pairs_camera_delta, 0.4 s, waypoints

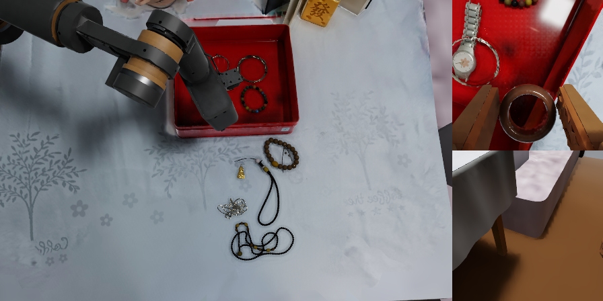R -9 529 547, 82 -28 50, 44 86 -24, 72. L -19 -90 689, 16 16 97, 46 86 -22, 28. Camera 762, 3 -26 -96

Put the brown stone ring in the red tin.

R: rotation rx=+0.0 ry=+0.0 rz=-0.1 | L: position x=-36 y=-95 z=+106 rotation rx=-2.2 ry=-2.0 rz=+5.2 grip=-28
